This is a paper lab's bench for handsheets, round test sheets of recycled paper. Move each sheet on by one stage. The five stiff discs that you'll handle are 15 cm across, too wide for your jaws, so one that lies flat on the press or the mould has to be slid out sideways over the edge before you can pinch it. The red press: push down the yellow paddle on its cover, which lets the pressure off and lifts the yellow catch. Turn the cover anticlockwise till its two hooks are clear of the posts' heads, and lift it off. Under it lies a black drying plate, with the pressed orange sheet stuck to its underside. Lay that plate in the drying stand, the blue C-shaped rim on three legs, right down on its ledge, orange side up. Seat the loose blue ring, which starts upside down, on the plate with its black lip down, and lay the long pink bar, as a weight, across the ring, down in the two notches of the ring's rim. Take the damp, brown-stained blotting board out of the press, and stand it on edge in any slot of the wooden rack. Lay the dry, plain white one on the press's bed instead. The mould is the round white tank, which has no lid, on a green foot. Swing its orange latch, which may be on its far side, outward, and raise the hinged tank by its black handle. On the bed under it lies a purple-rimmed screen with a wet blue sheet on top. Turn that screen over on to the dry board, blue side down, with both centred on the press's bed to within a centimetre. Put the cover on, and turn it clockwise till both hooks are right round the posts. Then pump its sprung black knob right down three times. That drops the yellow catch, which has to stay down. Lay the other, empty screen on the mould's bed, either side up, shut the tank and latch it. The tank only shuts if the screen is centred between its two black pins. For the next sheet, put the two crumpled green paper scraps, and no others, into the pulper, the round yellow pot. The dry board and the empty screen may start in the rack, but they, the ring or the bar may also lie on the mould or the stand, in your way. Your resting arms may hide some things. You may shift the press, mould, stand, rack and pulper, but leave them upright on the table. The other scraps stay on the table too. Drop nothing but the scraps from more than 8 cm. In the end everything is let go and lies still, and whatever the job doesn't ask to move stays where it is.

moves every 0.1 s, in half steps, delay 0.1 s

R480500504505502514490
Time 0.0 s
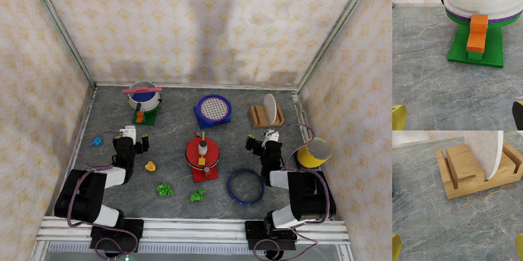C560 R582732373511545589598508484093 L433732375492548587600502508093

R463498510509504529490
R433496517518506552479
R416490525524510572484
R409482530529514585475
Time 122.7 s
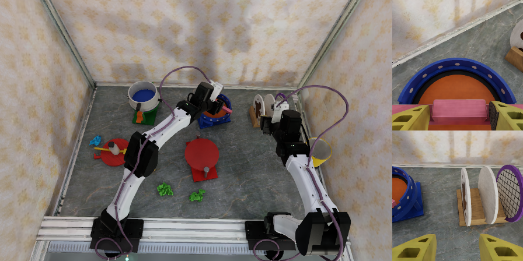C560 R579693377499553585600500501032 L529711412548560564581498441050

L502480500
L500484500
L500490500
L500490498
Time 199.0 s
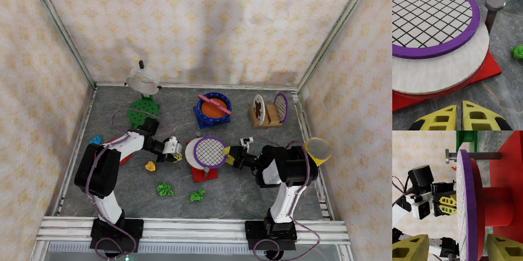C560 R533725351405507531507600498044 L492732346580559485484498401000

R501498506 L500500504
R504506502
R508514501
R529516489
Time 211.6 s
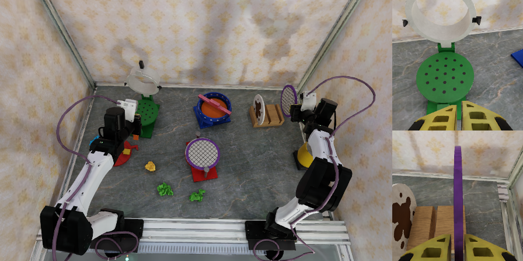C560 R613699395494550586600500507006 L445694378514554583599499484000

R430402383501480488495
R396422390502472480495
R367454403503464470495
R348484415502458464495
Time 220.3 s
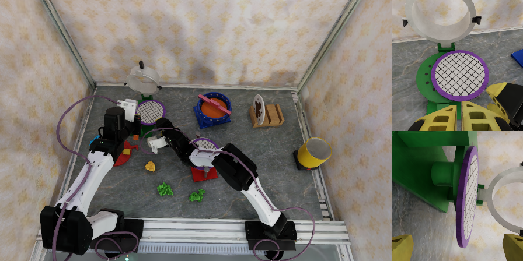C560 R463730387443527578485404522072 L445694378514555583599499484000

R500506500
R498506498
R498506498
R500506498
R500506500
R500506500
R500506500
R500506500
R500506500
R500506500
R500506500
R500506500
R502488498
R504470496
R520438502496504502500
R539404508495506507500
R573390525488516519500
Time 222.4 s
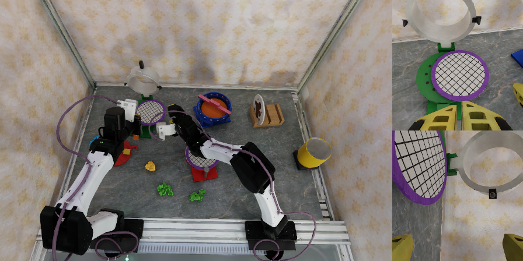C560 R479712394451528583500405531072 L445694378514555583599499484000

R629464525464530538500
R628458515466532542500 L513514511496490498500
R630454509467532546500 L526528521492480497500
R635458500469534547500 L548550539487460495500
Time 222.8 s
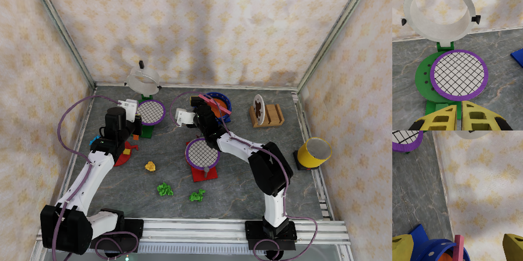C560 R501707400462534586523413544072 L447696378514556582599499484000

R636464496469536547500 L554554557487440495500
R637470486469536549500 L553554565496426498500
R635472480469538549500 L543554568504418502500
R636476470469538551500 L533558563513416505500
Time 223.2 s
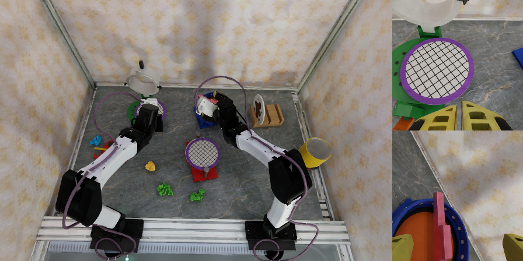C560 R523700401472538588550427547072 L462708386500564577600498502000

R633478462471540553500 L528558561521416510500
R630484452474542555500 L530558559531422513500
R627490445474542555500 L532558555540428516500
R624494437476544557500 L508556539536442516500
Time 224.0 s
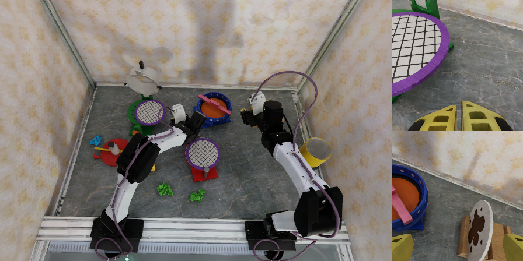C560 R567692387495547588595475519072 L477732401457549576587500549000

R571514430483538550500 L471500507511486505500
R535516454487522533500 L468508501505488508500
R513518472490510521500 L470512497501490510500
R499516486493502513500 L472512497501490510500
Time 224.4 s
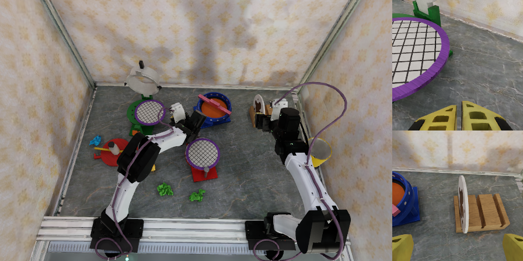C560 R579691379502550586600496501072 L477731402456546577586495551000

R497512490495500509500 L471512495501490510500
R499506492496500504500 L473514495499492508500
R501504492 L481514494499494506500
R501502494 L489510495
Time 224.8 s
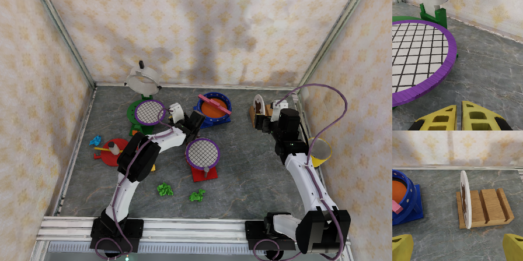C560 R578692378500552585600500500072 L474731402453544576584497554000

R501500494 L498504496
L500502498
hold
hold
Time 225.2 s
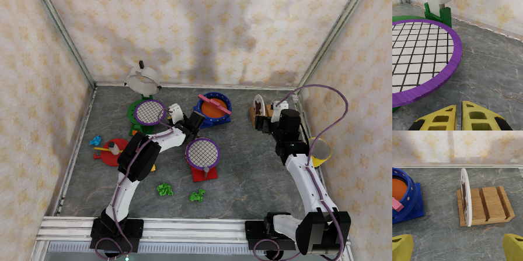C560 R578693377500553585600500500072 L473732402451544575583498555000

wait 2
L492502499
L482502498498498500500
L470498501498494500500
L465490510500492498500
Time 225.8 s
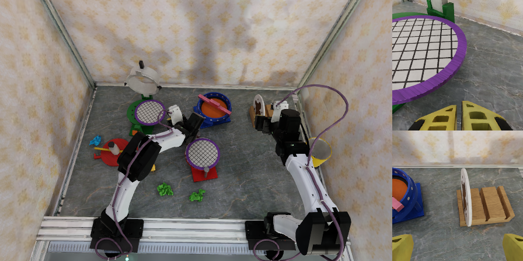C560 R578693377500553585600500500072 L472734401450544574583500556000

L461486510502492498500
L461486508500492500500
L460486506500492500500
L461482508502492498500
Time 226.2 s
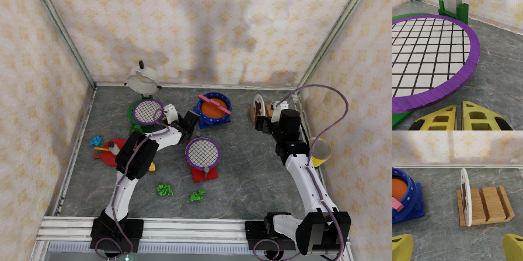C560 R578693377500553585600500500072 L466734402446544572580501560000

L462482506502494498500
L466480505502494498500
L481474506
L495468509506498495500
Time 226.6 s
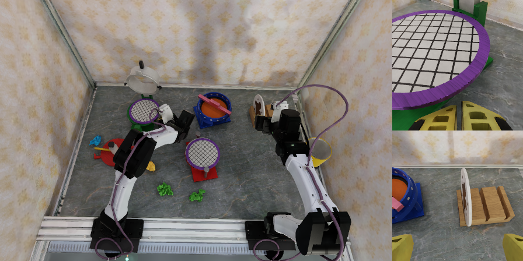C560 R578693377500553585600500500072 L460736403443545569578503563000

L501468506506500495500
L501468506506500495500
L501468506506500495500
L501468506506500495500
L501470506506500495500
L501470506
L501470506
L501474506
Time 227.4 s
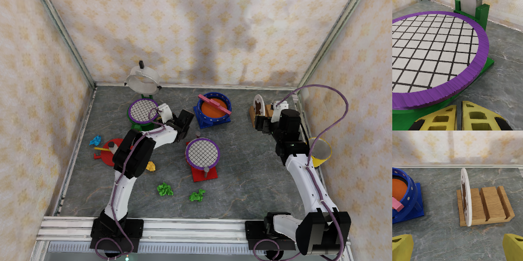C560 R578693377500553585600500500072 L459735403443545569578502563000

L500484504
L500496504
L498502502
hold
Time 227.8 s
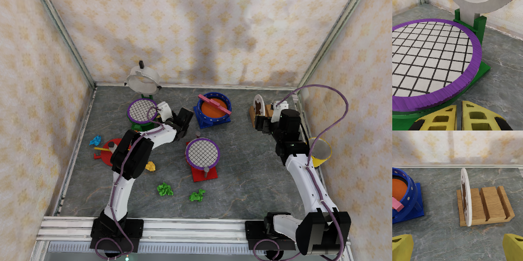C560 R578693377500553585600500500072 L460732403444545570578499563000

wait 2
L500504500
L500506500
L500508498
L500508498
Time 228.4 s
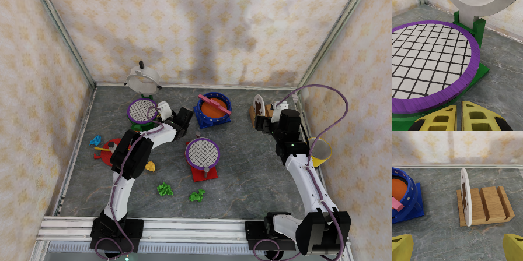C560 R578693377500553585600500500072 L460731404444544570578499563000

L500508498
L500508498
L500508498
L500508498
L500508498
L517502494
L535496490498502502500
L542456494494506501514
L542426494490510497507
L509400507477524488512
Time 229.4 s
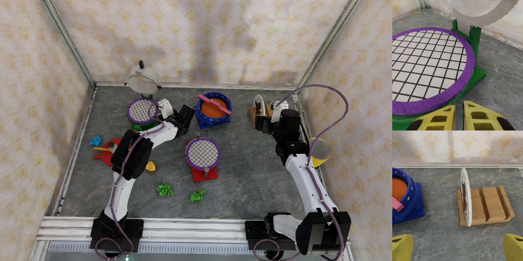C560 R578693377500553585600500500072 L462727404443544570577499564006

L474382517468538481506
L454366525467556475518
L447352536473566475512
L464354540484580480516
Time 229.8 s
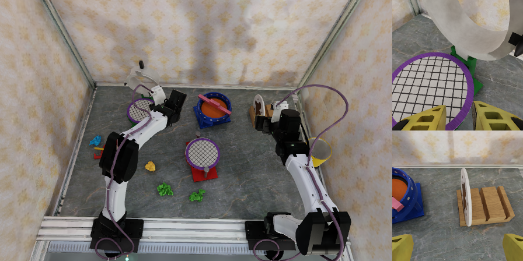C560 R578693377500553585600500500072 L454710408454556569583500555023

L490366539490592485511
L500374536500602496510
L504366538512606501505
L511368531523598504500
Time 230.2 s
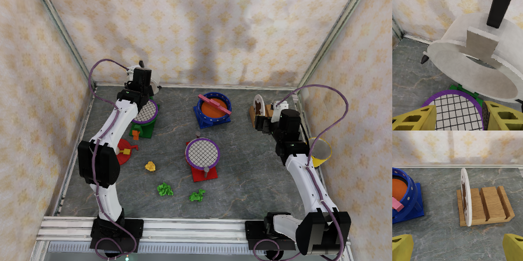C560 R578693377500553585600500500072 L440692416479562576596497528039

L523368526529590505500
L546396513526570503500
L559418504522554500500
L564440497518540496500
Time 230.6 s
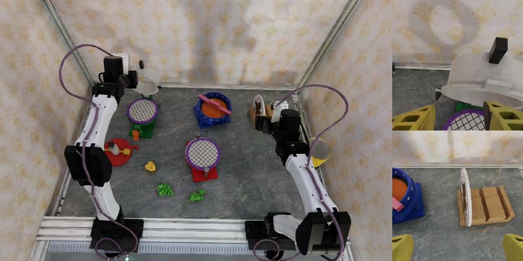C560 R578693377500553585600500500072 L433681420499558582600500501040

L556446496516532494500
L548446497516526494500
L544446497516522494500
L538448498516518494500
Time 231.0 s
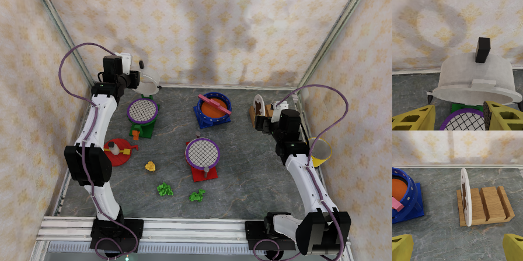C560 R578693377500553585600500500072 L436680420506558582600500493040

L532452497514514495500
L522462500512510497500
L513476505510506497500
L505492506
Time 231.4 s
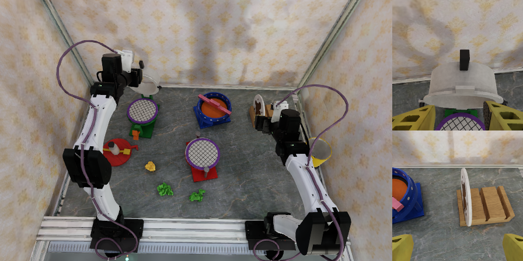C560 R578693377500553585600500500072 L441674420513553584599498486040

L500504504
L496510502
L496512500
L496514500
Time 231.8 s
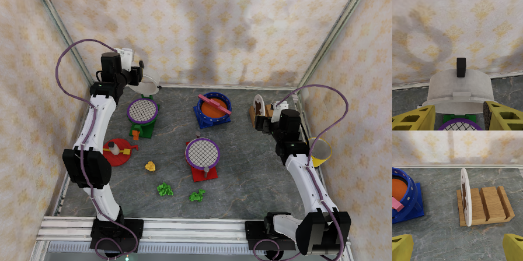C560 R578693377500553585600500500072 L441672420514550585599498485040

L496514500
L496514500
L496514500
L496514500
L496514500
L498512500
L498508500
L498506500
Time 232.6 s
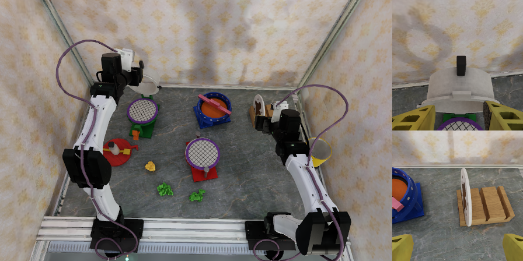C560 R578693377500553585600500500072 L441673420514551585599498485040

L498504500
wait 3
L503504512
L506506523
L513510545
L519514564
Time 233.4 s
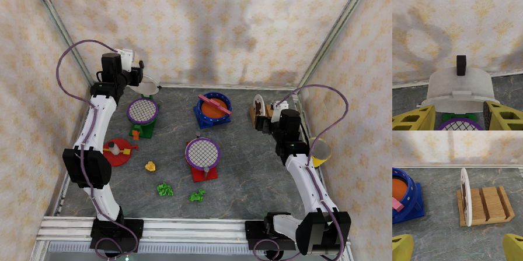C560 R578693377500553585600500500072 L441673421514551585599498485040

L522526572
L521536568494500501500
L516542559492500501500
L511542551492498501500
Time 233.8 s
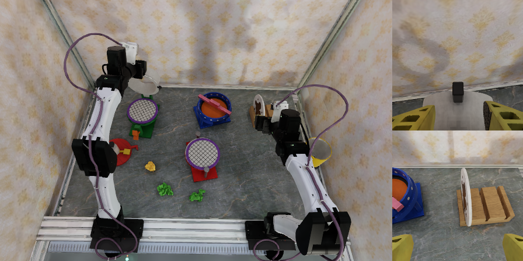C560 R578693377500553585600500500072 L444673432515548586599498483040

L508542537490498501500
L507540531490498501500
L506534519490498501500
L505530510492498501500
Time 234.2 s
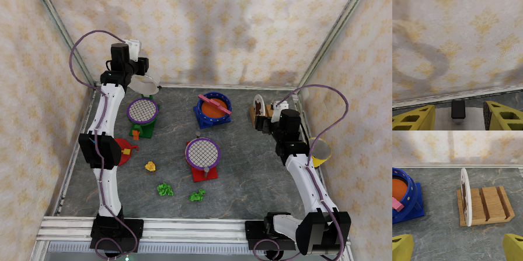C560 R578693377500553585600500500072 L445676438516549586599498483040

L504528504492498501500
L504526504492498501500
L504526504492498501500
L504526504492498501500
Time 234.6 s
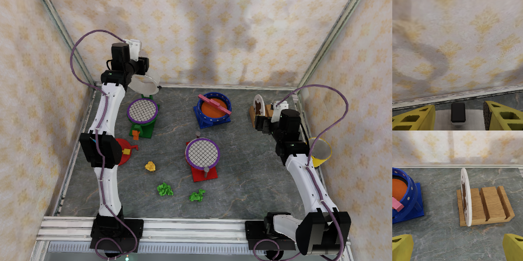C560 R578693377500553585600500500072 L445676438515549586599498483040

L502524504494498501500
L500520504
L498512502
L498504502
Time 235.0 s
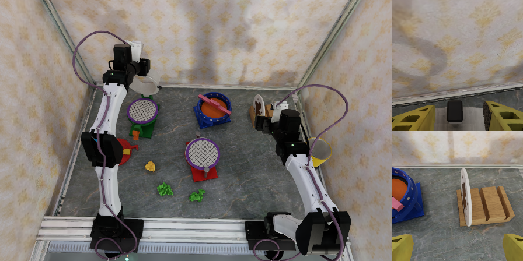C560 R578693377500553585600500500072 L446679439515551585599498484040

hold
hold
hold
L500494500
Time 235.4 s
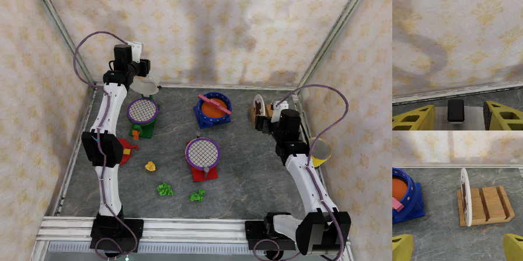C560 R578693377500553585600500500072 L446680439514552584599498484040

L500494500
L500494500
L500494500
L500496500
L500496500
L500496500
L500496500
L500496500
L500496500
L500496500
L500496500
L500496500500500500469
L500496500500500500469
L493494487502498500484
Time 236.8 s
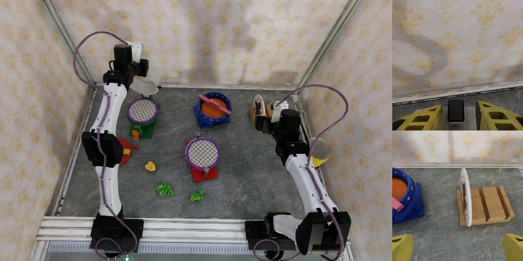C560 R578693377500553585600500500072 L445680439514552584599499485020

L489496473
L484498447504500500500
L482498425
L484502407500502500506
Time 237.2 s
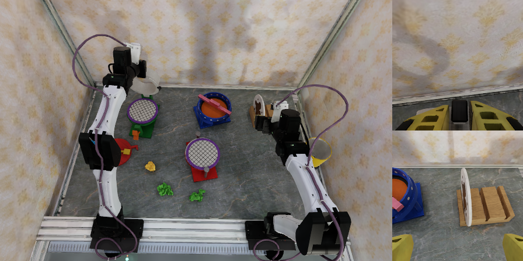C560 R578693377500553585600500500072 L444679436513549586599499486014

L486508403500502500500
L486516403
L486520405502502500500
L487528409
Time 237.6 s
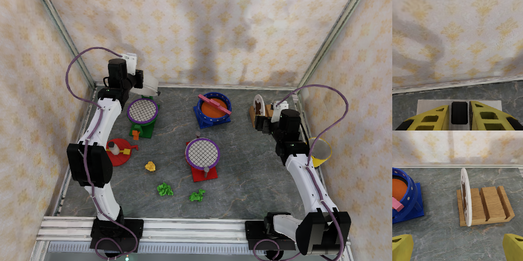C560 R578693377500553585600500500072 L443680423513546588599499486014

L487532411502502500500
L487538413
L487544415500502500500
L487550417500502500500
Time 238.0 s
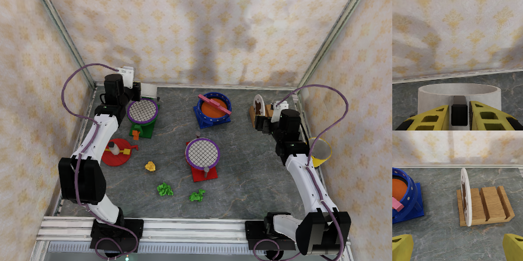C560 R578693377500553585600500500072 L441684411513543589599499486014

L488556421502502500500
L488562425
L491564429502502500500
L491570433
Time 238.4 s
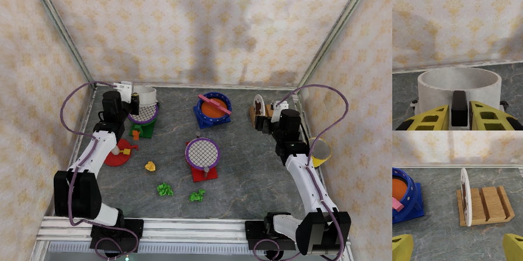C560 R578693377500553585600500500072 L439691401514540591599499486014

L489576435500502500500
L490582441500502500500
L490588443500502500500
L491586451
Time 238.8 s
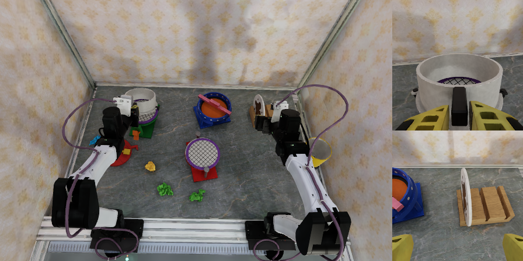C560 R578693377500553585600500500072 L438700393514536592599499486014

L493588454496502500500
L494578462494502501500
L495570468494502501500
L495564474492502501500
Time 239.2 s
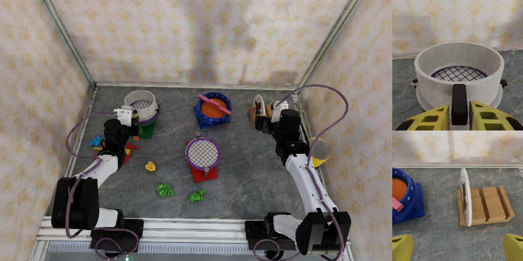C560 R578693377500553585600500500072 L438707388514532594599499486014

L496566476490502501500
L496566476488502501500
L496568476486502501500
L496566478484502502500
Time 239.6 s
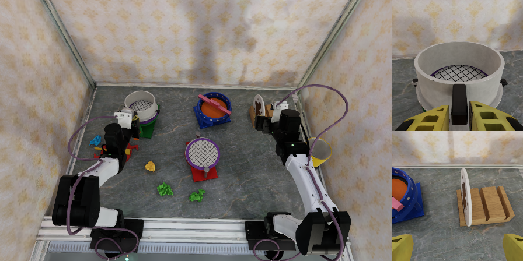C560 R578693377500553585600500500072 L438709388514529595599499485014

L496562478484502502500
L496560480482502502500
L496560480482502502500
L496560480482502502500
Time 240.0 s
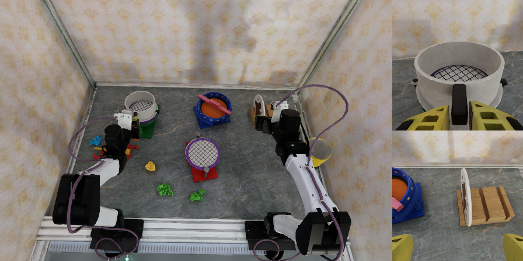C560 R578693377500553585600500500072 L437710387514528595599499485014

L496560480482502502500
L496560480482502502500
L496560480482502502500
L496560480482502502500
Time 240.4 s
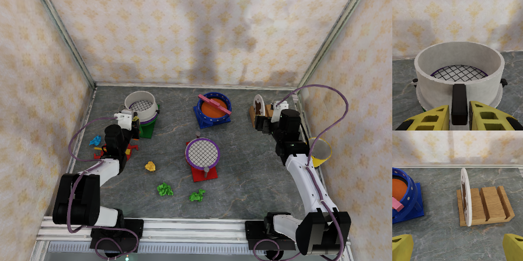C560 R578693377500553585600500500072 L437710387514528595599499485014

L496560482482502502500
L496574476480502502500
L497590470478502502500
L497590470484500500500
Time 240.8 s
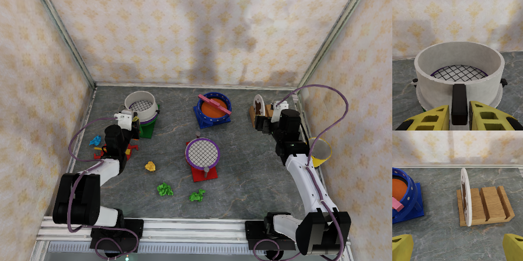C560 R578693377500553585600500500072 L437710387514527595599499485014

L497586472490500499500
L499578474492500499500
L500564478496500500500
L500550482
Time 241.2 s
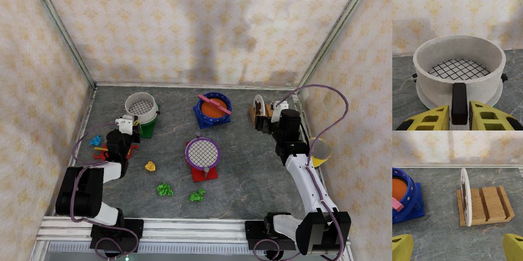C560 R578693377500553585600500500072 L437715386514524596599499486014

L498544482492500501500
L496544482488500501500
L496544482486500501500
L497528486492500501500
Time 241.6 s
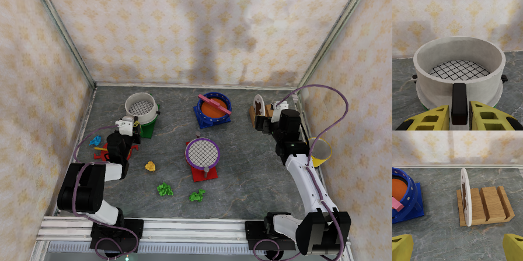C560 R578693377500553585600500500072 L437716386514521597599499486014

L499510490498502500500
L499510490
L499510490
L501510490
L501510490
L501510490
L501510490
L501510490
L501510490
L501510492
L501510492
L501510492496500500528
L501510492496500500528
L498502478498500500516
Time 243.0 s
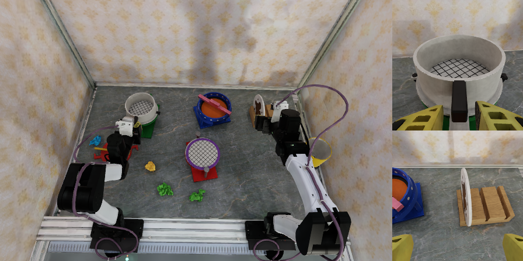C560 R578693377500553585600500500072 L437717385514522596599499486033

L491490469
L488478443500502500500
L486460427502506502500
L485472429497518506476
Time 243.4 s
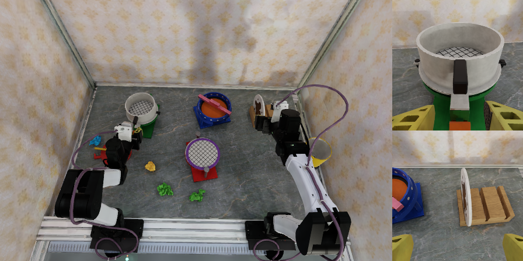C560 R578693377500553585600500500072 L436718378514525596599498486041

L488498439487530511476
L492536443477546510470
L501562436471560507482
L527558469478554502495
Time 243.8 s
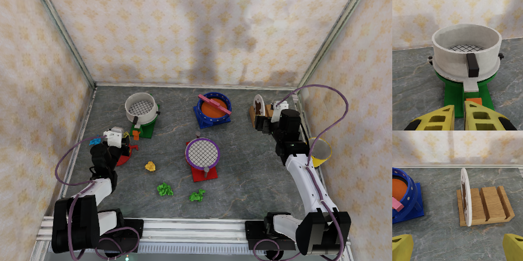C560 R578693377500553585600500500072 L429716369520529594598500479002

L555544506488544501500
L566526533498534500500
L547500545508520503500
L521466544519510504500
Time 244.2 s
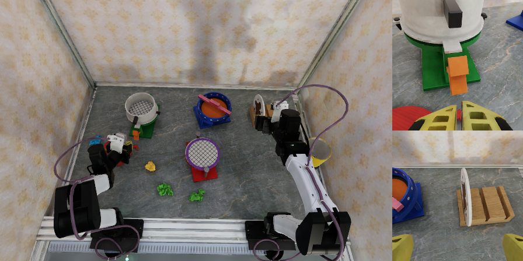C560 R578693377500553585600500500072 L433730367537542583592493463000

L508454537521506506500
L501454530519504504500
L501462526515504505500
L500466522514504503500
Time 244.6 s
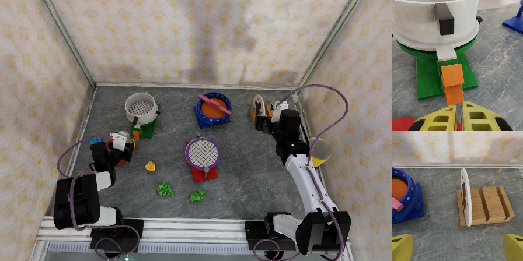C560 R578693377500553585600500500072 L435729369538540583592495460000

L502466522512504503500
L502474518510504503500
L503484510506504501500
L504494502
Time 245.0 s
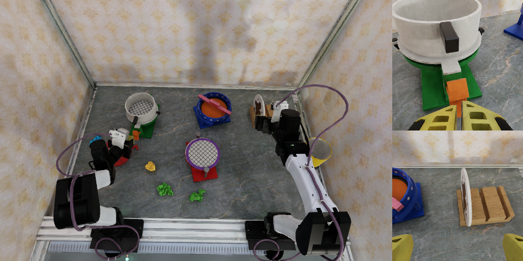C560 R578693377500553585600500500072 L435725372538536585592498460000

L506500497
hold
hold
hold
